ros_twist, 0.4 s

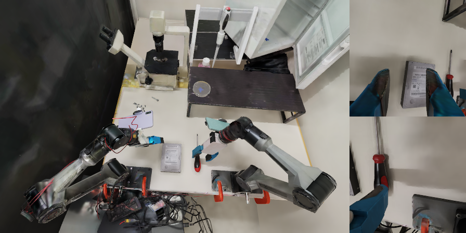R 91 -88 82, -7 28 -96, -2 -96 -28, 57. L 141 138 117, 33 -29 -90, 13 -93 34, 64. Camera -124 40 899, 46 1 -89, 5 -100 2

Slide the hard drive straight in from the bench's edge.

right_twist: {linear: {x: -0.006, y: -0.009, z: 0.043}, angular: {x: 0.18, y: -0.22, z: -0.04}}
right_gripper: {position: 0.058}
left_twist: {linear: {x: 0.000, y: 0.000, z: 0.000}, angular: {x: 0.00, y: 0.00, z: 0.00}}
left_gripper: {position: 0.064}
